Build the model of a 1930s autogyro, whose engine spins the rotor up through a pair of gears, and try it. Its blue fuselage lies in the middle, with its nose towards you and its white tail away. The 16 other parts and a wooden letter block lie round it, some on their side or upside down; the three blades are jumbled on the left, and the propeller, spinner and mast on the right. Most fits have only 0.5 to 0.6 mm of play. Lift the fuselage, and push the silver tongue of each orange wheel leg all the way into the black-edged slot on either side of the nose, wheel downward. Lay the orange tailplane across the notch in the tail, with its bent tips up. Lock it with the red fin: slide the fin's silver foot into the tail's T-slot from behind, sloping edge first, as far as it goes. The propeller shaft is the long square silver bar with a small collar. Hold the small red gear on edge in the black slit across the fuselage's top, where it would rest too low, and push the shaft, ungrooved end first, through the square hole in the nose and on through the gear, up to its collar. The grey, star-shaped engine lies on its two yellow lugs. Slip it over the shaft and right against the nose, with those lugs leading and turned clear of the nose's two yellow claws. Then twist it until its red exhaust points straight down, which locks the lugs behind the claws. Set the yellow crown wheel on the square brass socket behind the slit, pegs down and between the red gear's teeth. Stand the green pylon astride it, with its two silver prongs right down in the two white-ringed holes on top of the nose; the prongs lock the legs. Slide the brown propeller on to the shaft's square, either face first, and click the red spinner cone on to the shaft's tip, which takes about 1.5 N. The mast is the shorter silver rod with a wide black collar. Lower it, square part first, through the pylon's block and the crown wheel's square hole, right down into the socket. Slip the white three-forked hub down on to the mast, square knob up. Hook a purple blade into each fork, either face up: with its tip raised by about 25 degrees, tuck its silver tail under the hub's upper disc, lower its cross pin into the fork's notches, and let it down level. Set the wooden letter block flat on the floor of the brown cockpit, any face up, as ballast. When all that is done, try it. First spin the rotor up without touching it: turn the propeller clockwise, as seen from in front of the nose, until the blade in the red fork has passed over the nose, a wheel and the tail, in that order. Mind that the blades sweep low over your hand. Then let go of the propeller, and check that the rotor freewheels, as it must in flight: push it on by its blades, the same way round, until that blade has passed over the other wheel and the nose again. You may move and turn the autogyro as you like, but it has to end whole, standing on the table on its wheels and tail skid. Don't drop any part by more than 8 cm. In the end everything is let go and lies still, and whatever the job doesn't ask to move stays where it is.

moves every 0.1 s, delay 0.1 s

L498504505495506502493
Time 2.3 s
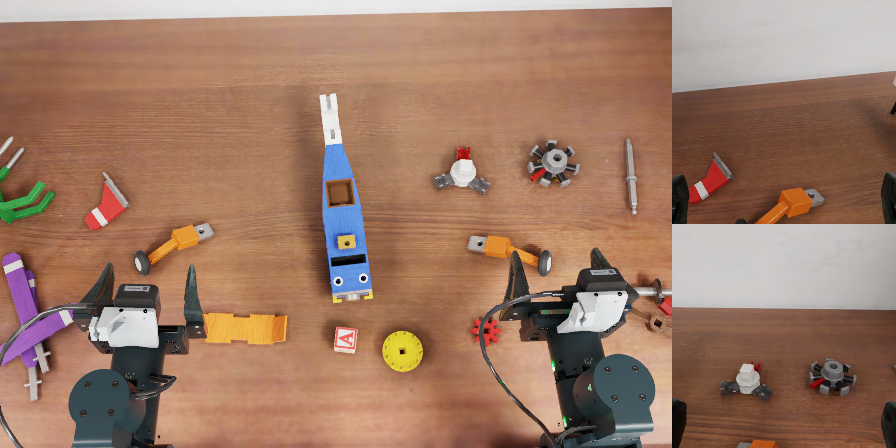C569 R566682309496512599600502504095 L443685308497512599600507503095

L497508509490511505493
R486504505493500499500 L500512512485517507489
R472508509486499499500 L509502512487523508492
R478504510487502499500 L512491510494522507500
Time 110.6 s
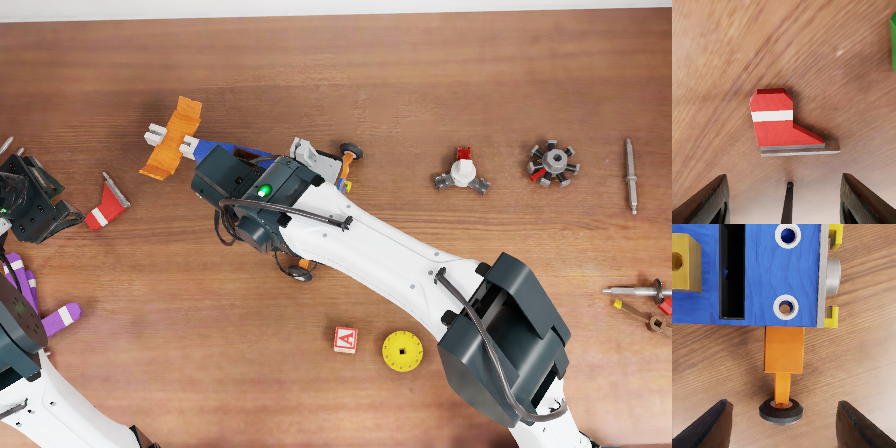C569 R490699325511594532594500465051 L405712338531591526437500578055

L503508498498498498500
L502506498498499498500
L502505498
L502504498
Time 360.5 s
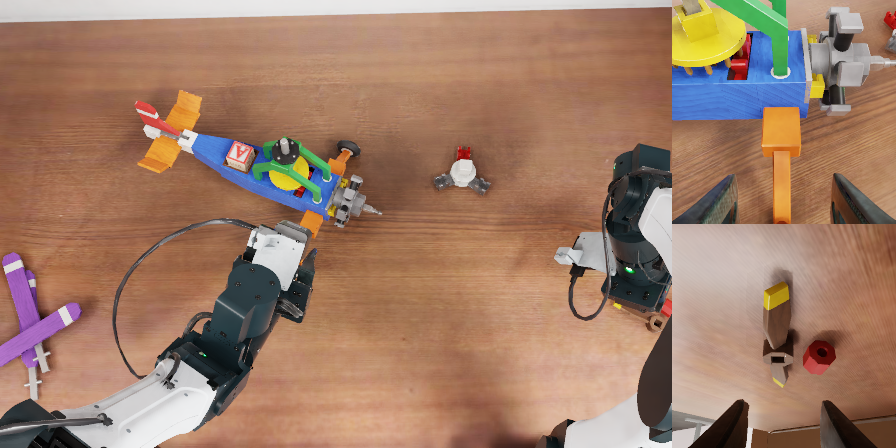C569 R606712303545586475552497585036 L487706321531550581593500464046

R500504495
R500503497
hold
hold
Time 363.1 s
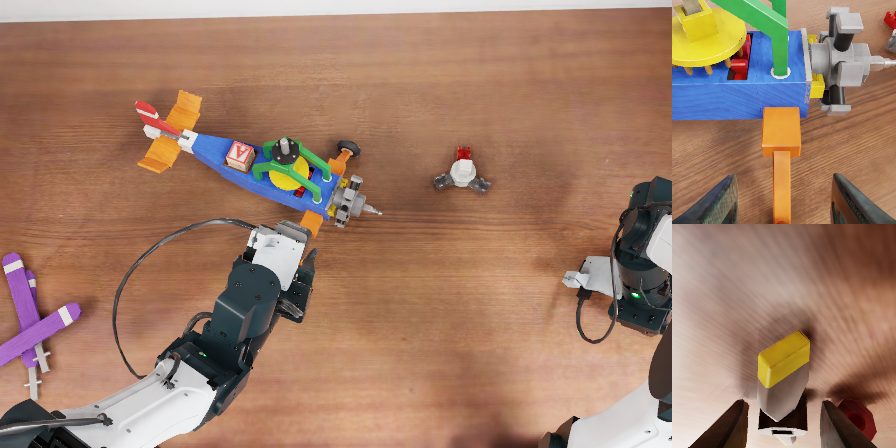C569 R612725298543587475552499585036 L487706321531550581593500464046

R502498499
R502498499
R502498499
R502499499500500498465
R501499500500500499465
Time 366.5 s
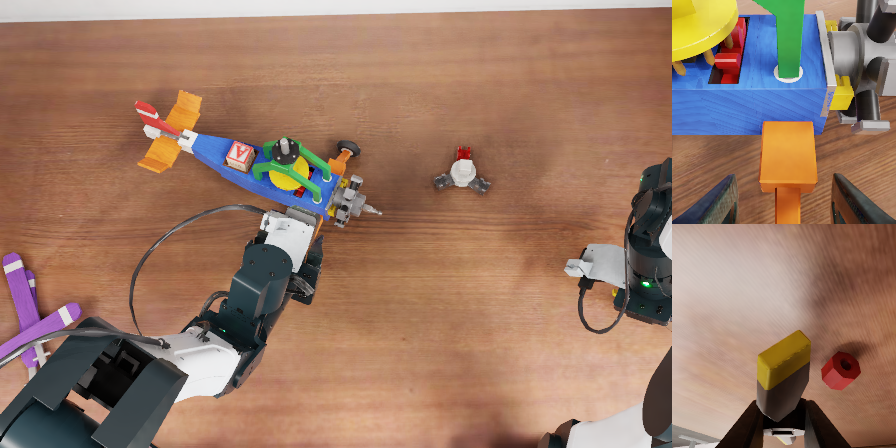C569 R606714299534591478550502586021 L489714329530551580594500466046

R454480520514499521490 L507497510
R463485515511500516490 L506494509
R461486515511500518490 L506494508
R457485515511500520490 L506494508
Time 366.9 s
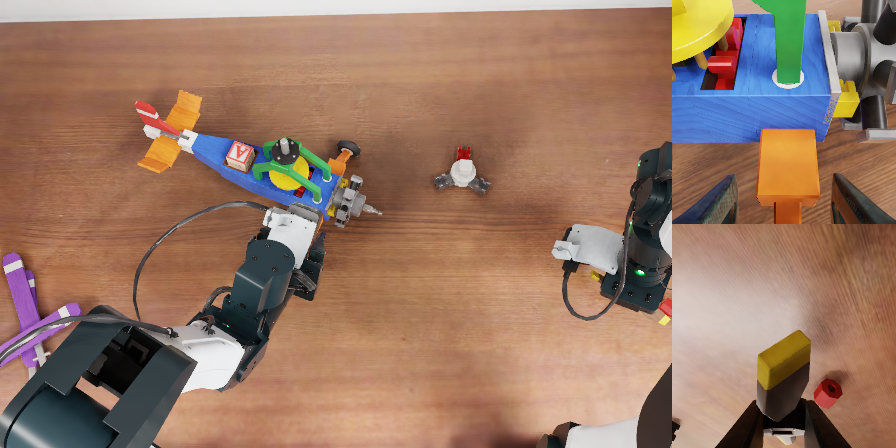C569 R596708304518598487548502587021 L490715331530552580594500465046

R461485514510500518490 L505495508
R458484516511500519490 L504496506
R454484516511500521490 L502499503
R459486513510500518490
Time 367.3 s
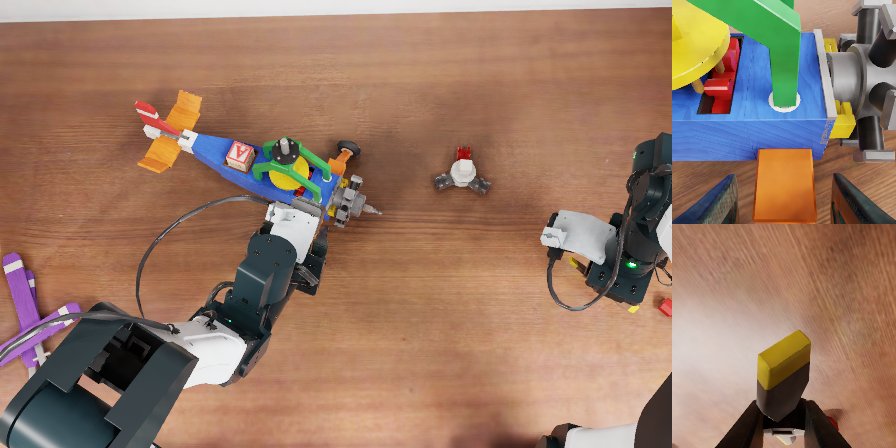C569 R586705308502600496547503588021 L491714332531550581594500465046

R456485514510500520490 L501500501500500500460
R452485515511499522490 L501499501500500500460
R459487513510499519490 L500499500500500500476
R456487513510499520490 L500499500500500500476
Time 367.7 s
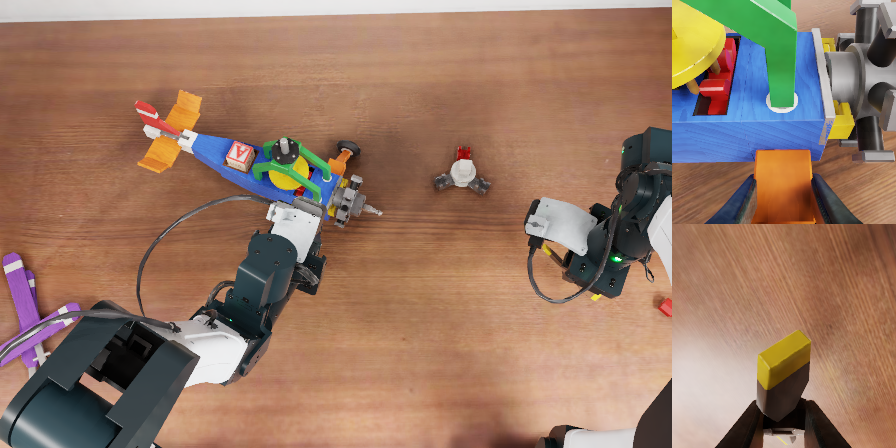C569 R575702311485599503545504589021 L491714332531550581593500464025

R453488515511499522490 L500499501500500500476
R459490510509500520490
R455493507508500522490
R451495507508499524490
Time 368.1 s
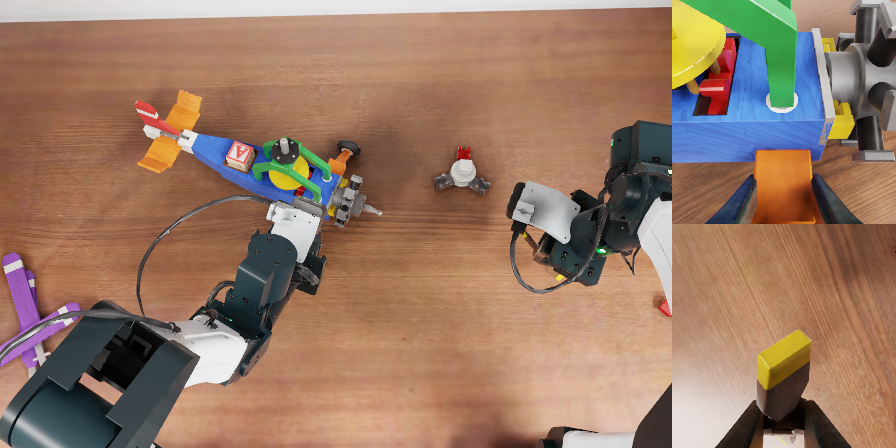C569 R566700317471595514544501590021 L491714332531550581593500464025

R457496503505498520490
R455496502505498522490
R452497505507498524490
R458497500504499521490
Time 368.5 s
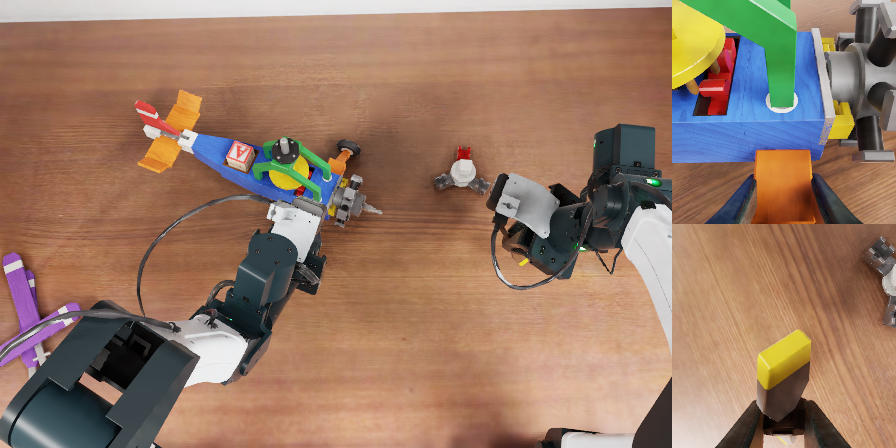C569 R557701321457588521542499591021 L491714332531551581593500464025

R456498498503498522490
R453500502505498524490
R459500498502498521490
R457504494499497522490
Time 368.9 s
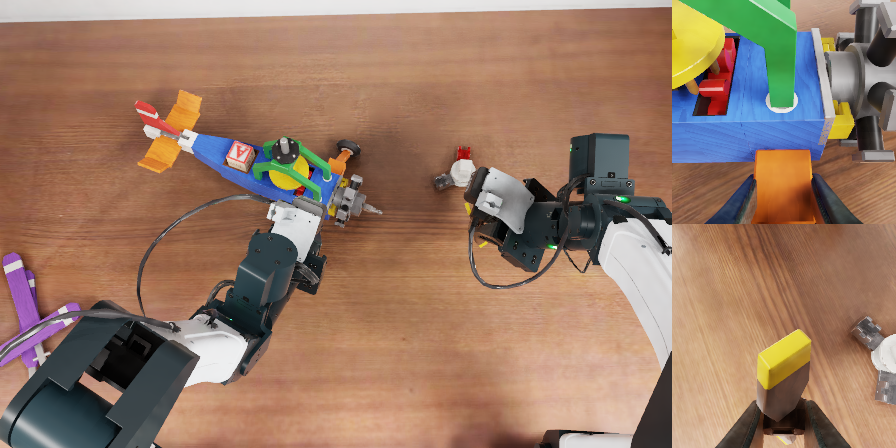C569 R546701326443576530540495591021 L491714332531551580593500464025

R456507498500497523490
R460509494498497521490
R464511489494497519490
R467509490495497516490
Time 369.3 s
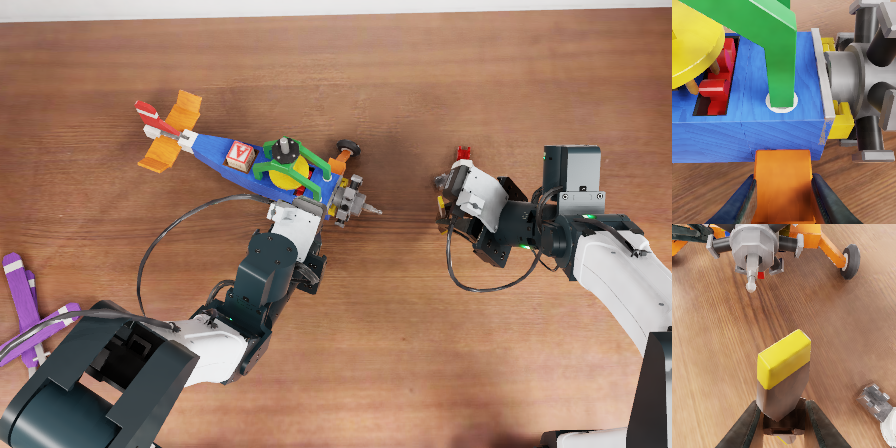C569 R536702330431563535540492591021 L491714332531551580593500464025

R469510491494497515490
R473510489493497513490
R480508488493497510490
R482506487493497508490
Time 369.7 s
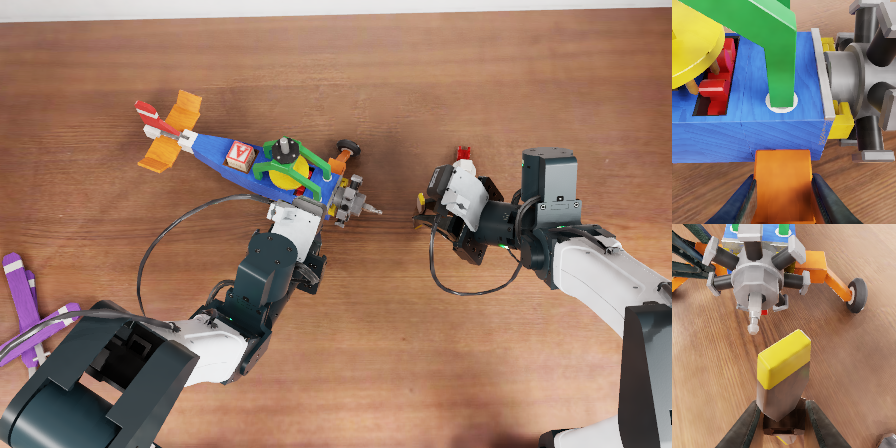C569 R528704332424554536539495592021 L491714332531551580593500464025

R484505488494497506490
R483505489494497505490
R484505490494498504490
R484504491494498504490
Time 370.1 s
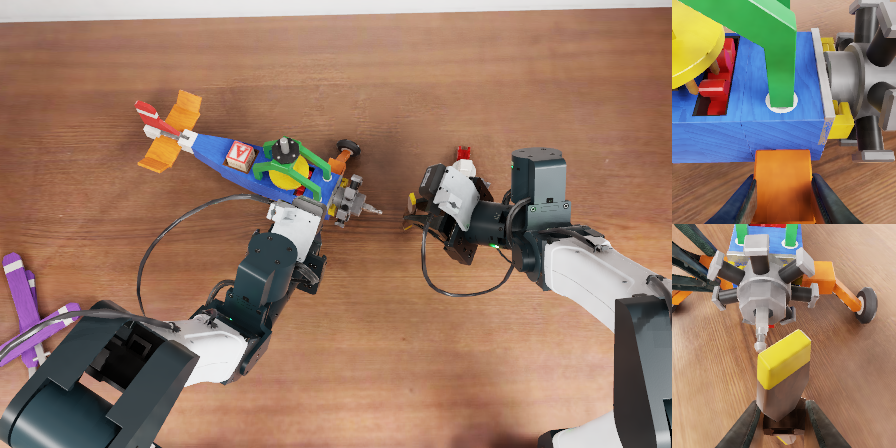C569 R525705332422552535539497592021 L491714332531551580593500464025

R486504493495498503490
R489504494496499503490
R492502495497499502490
R493502494497499502490
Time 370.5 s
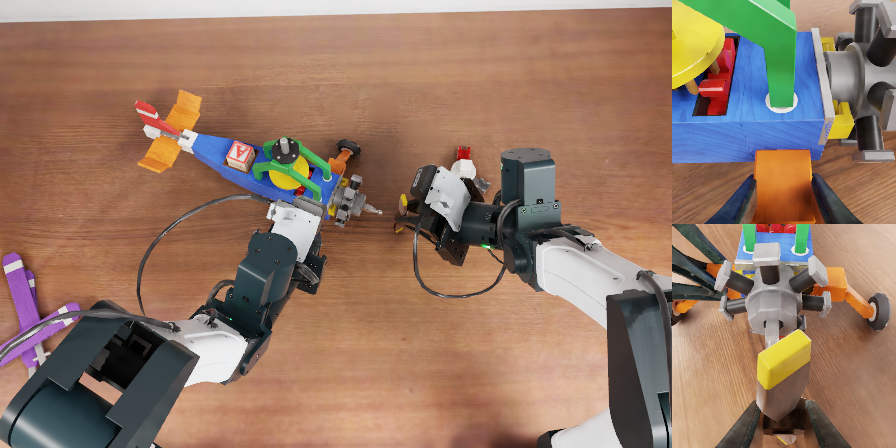C569 R523705332421552534538498592021 L491714332531551580593500464025

R494502494497499502490
R494502493497499502490
R494502493497498502490
R495503493497498502490
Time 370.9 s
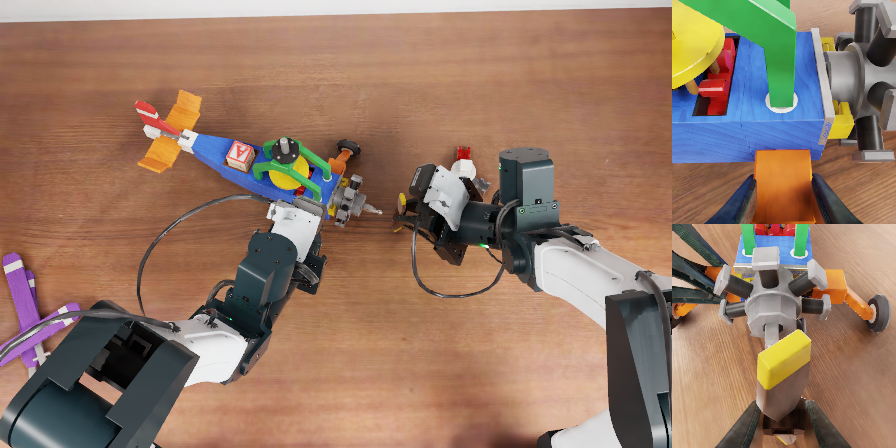C569 R522705332421552533539499592021 L491714332531551580593500464025

R497503494
R498502495
R498501496
R499501497
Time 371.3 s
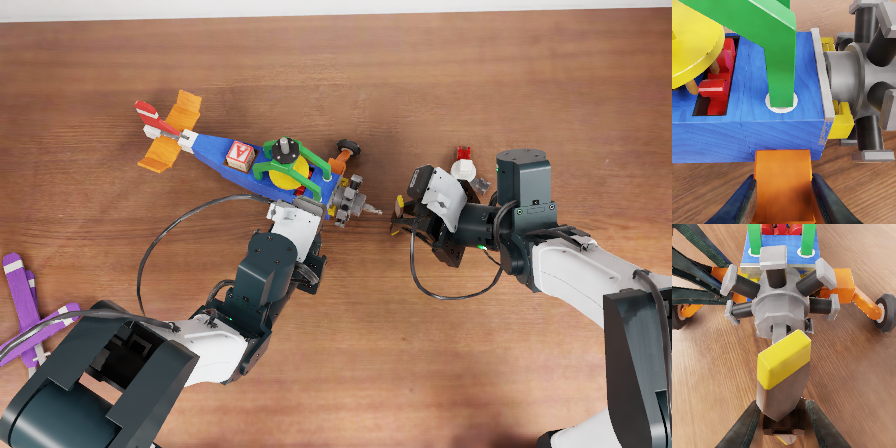C569 R522705331420551532538501593021 L491714332531551580593500464025

R499501498
hold
hold
hold
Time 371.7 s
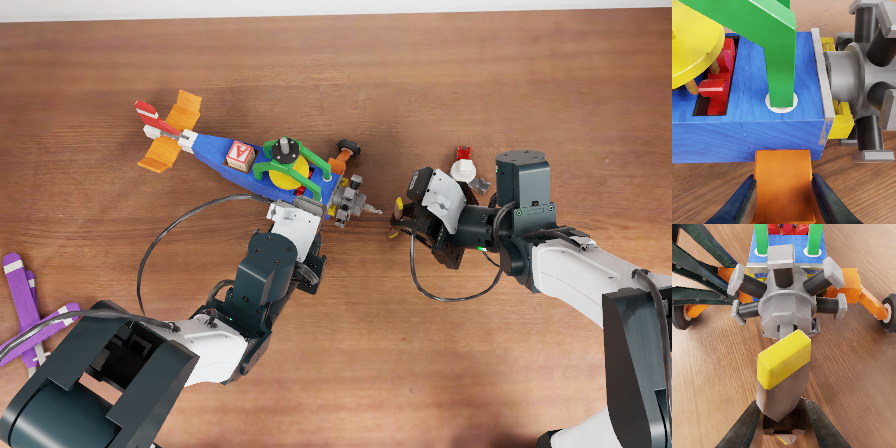C569 R521706330420551531537502593021 L491714332531551580593500464025

R498500502505500499490
R495500504509500498490
R497501502507500497490
R500503502503501497490
R503503503501502497490
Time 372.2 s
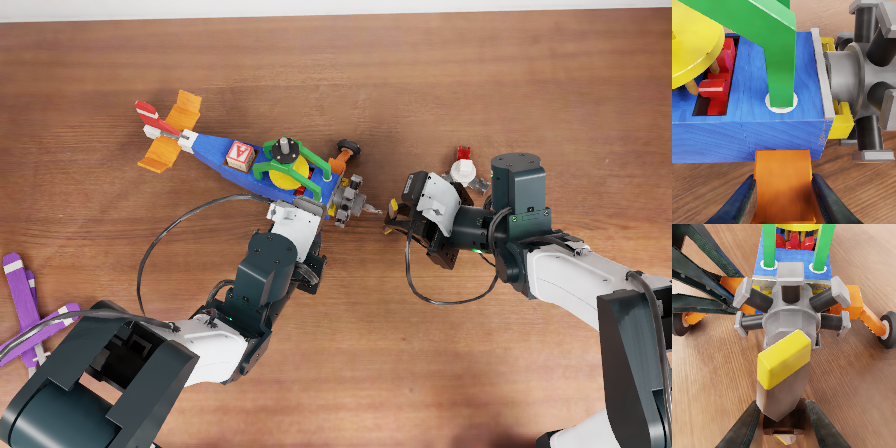C569 R519705330419549533536496593021 L491714332531551580593500464026

R503502503501502497490
R503502503501502498490
R503502503501502498490
R502501502
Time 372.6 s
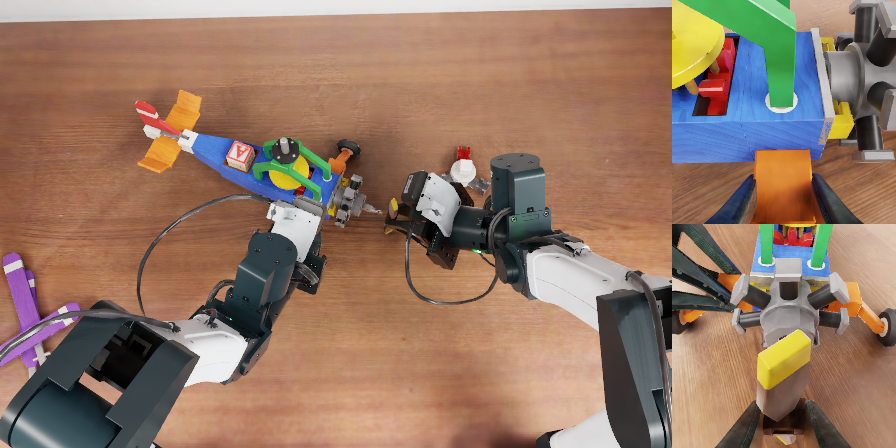C569 R520706331420549534536496593021 L491714332531551580593500464026

R502500502
hold
hold
hold
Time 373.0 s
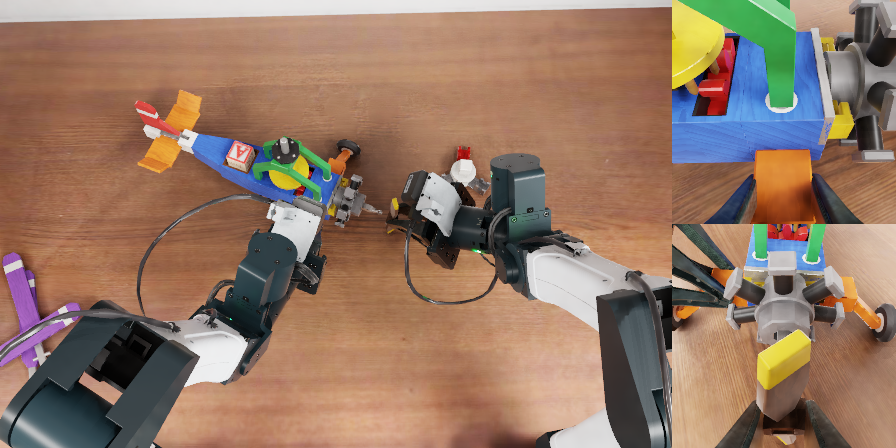C569 R520706331421550535537495593021 L491714332531551580593500464026

hold
R497499501
R494498502
R494498502
R496499503
R498499503
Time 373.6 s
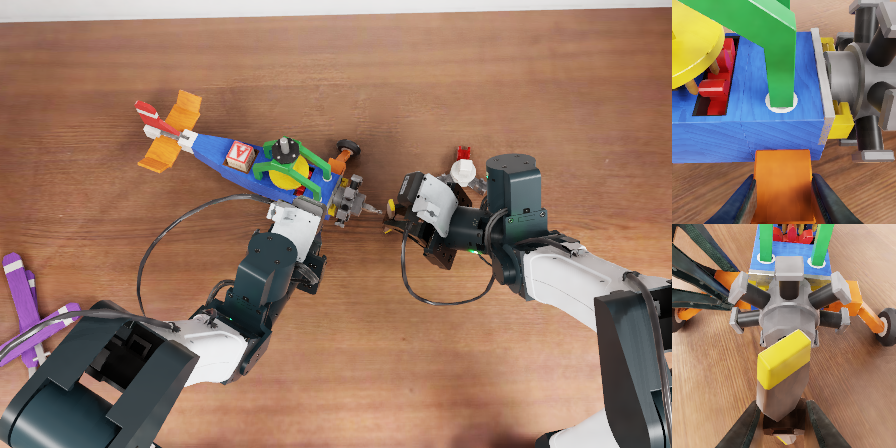C569 R519706331421550534536494593021 L491714332531551580593500464026

R499499503
R499499503
R499499503
R498499503
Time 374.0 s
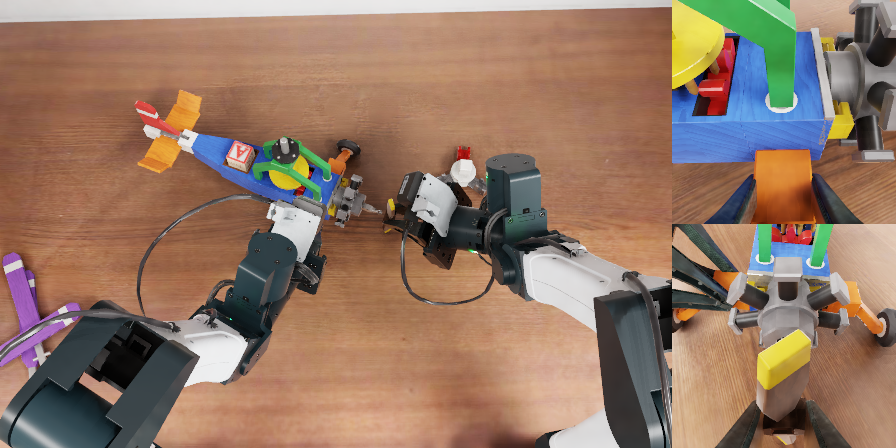C569 R519706331421550535537494593021 L491714332531551580593500464026

R497498503
R496497504
R497497504
R498497505
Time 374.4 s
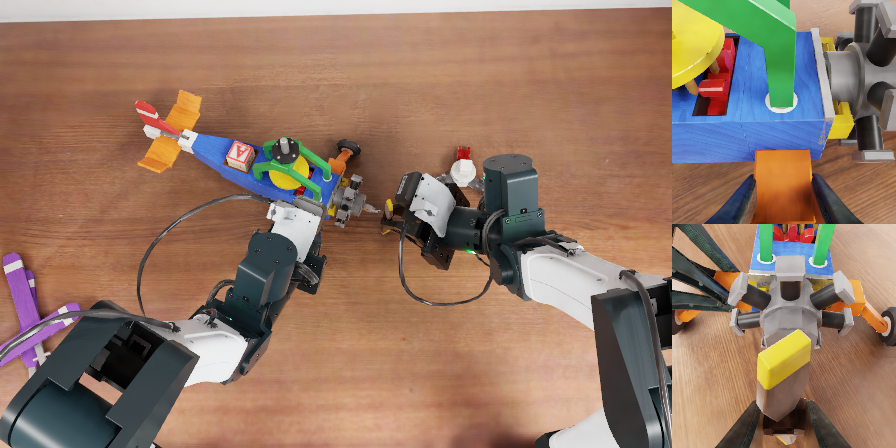C569 R518706331421551534537495593021 L491714332531551580593500464026

R499497504
R499496504
R497496505
R495496505
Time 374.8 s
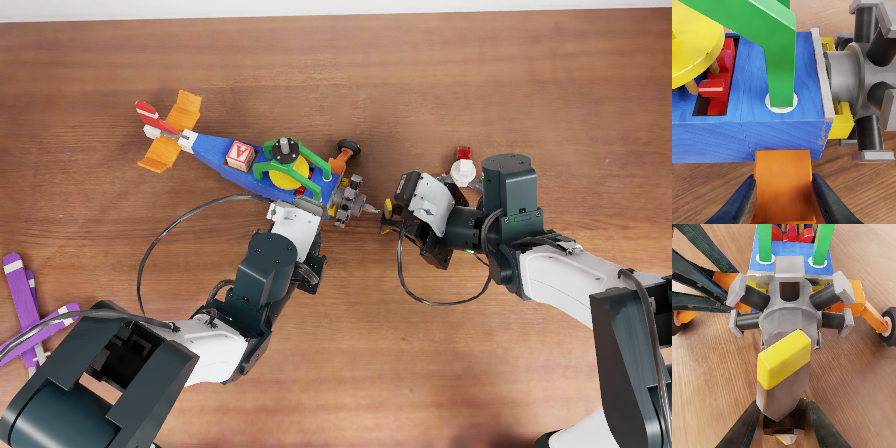C569 R518706331421551534537495593021 L491714332531551580593500464026

R496497504
R498499503
R499499502
R499499502
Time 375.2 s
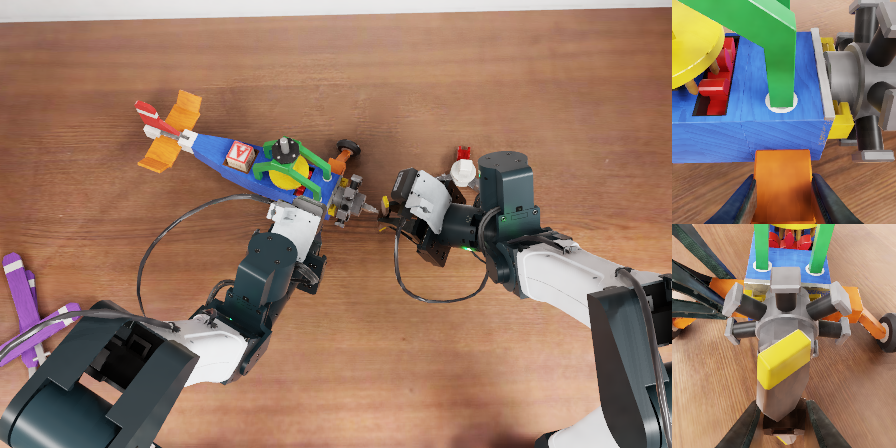C569 R517706332421550535537495593021 L491714332531551580593500464026

R499498502
R499499501
R500499501
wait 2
R498499502501500500490
R495499503
R493500503
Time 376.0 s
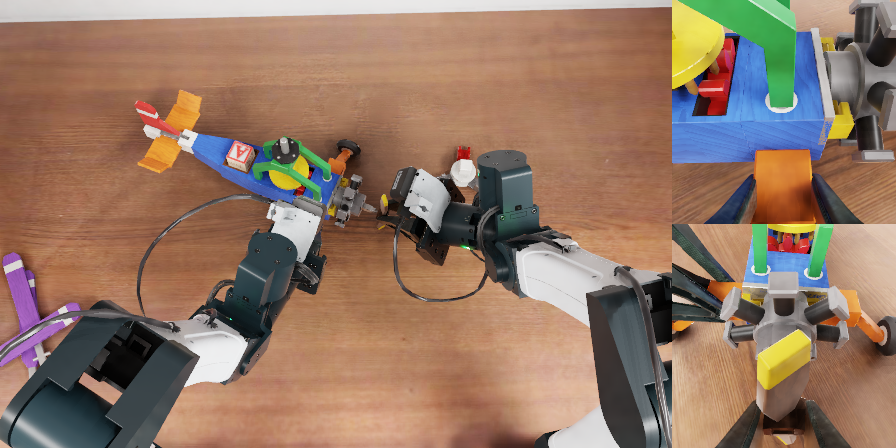C569 R516706333421550535537494593021 L491714332531551580593500464026

R493500503501500499490
R496500502
R498500502
hold
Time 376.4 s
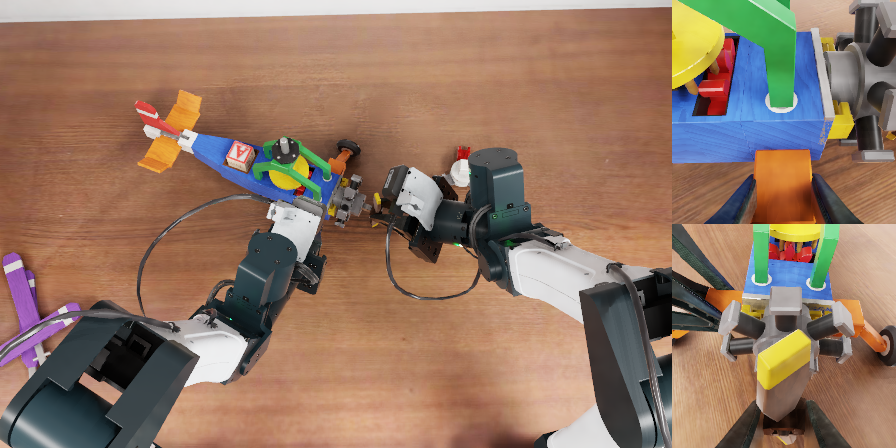C569 R514706333421550535536493593021 L491714332531551580593500464026

hold
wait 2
R497499501
R494499502
R494500502
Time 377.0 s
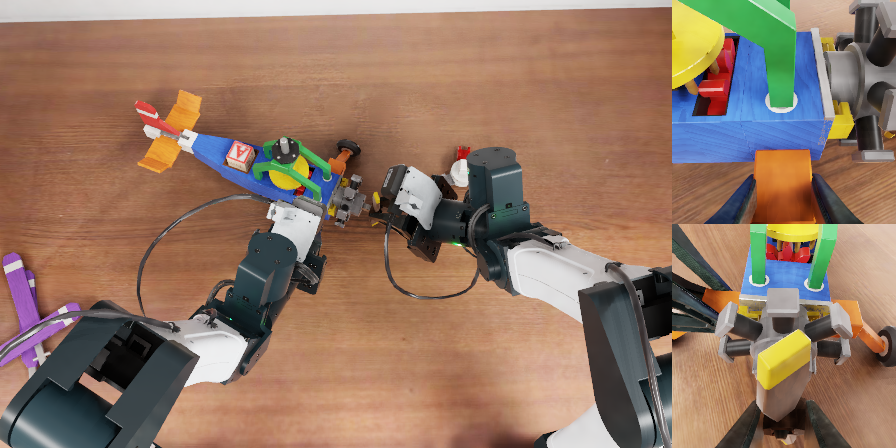C569 R514706334421550535537493593021 L491714332531551580593500464026

R494500503
R493500503
R493500503
R496500502
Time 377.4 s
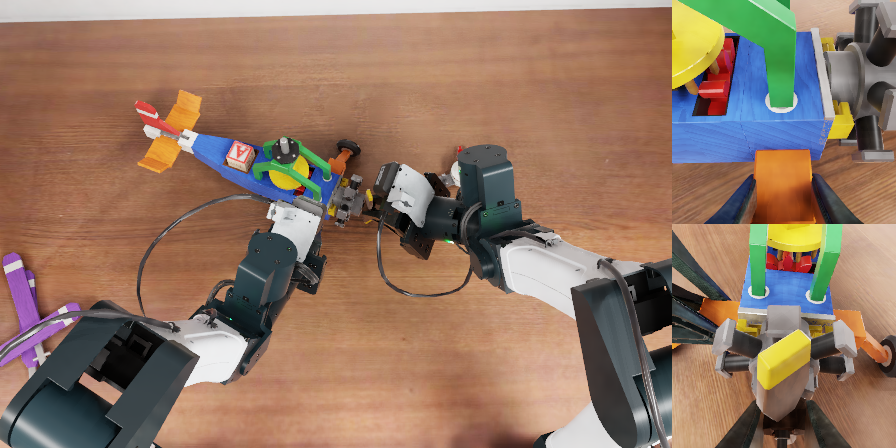C569 R511706335421550535537492593021 L491714332531551580593500464026

hold
hold
hold
hold
R500500500
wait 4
R500500500500500501526
R500500500500500501526
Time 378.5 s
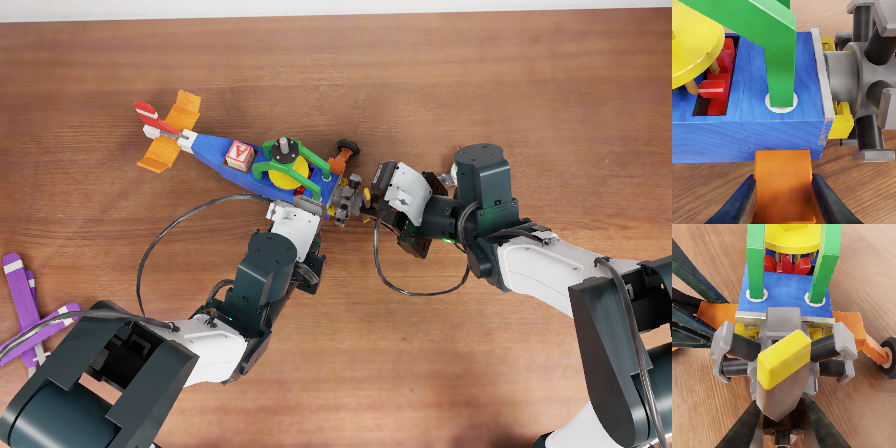C569 R511705335421550536537493593025 L491714333531551580593500464026

R501500499500500500520
R502501498
R502501499
R502501499
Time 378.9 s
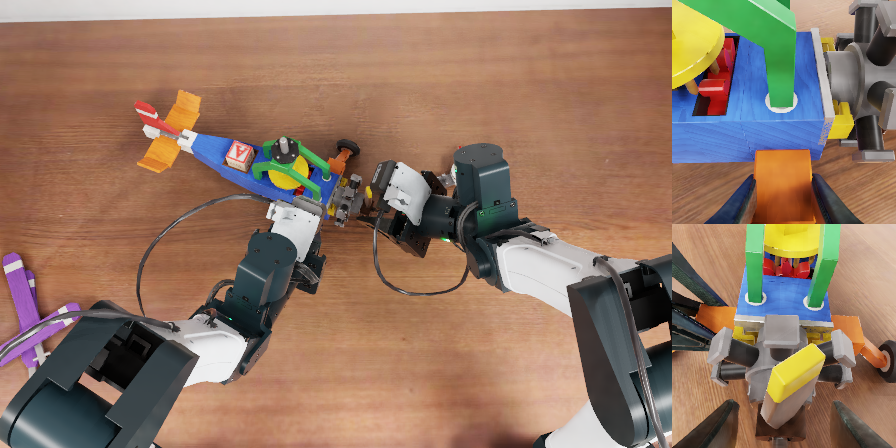C569 R511705335421550536537492593045 L491714333531551580593500464026

R507497496
R512493494
R521485489
R529477487502499500500
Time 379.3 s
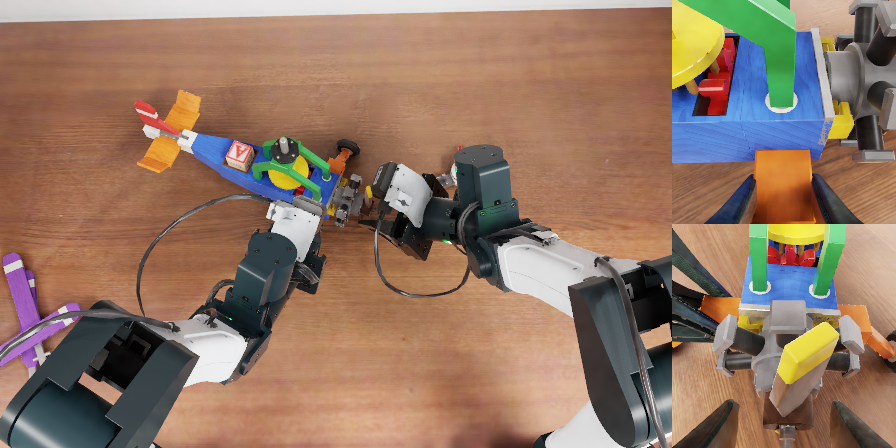C569 R512706334422552534537495593045 L491714333531551580593500464026

R536480484502500498500
R539487482501500497500
R541494482500500496500
R541497482500500495500
